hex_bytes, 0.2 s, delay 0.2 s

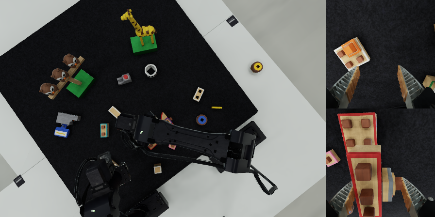R -36 716 -37, 4 100 -4, -64 6 77, 58. L -183 712 -205, -9 99 14, 92 3 38, 51. Camera 833, 0 100 6, 100 0 0

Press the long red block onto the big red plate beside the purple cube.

81780683E8067FA80097D8008008008008008006CB
